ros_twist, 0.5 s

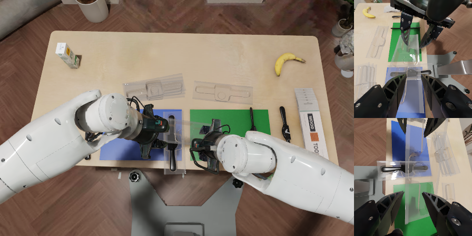R 438 -30 140, 27 35 -89, 96 -4 28, 42. L 434 90 189, 2 -47 -88, -100 -4 0, 31. Camera 293 32 854, 29 3 -96, 7 -100 -1

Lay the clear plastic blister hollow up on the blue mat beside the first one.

right_twist: {linear: {x: -0.006, y: -0.017, z: 0.025}, angular: {x: 0.00, y: 0.01, z: -0.03}}
right_gripper: {position: 0.042}
left_twist: {linear: {x: 0.000, y: 0.000, z: 0.000}, angular: {x: 0.00, y: 0.00, z: 0.00}}
left_gripper: {position: 0.030}
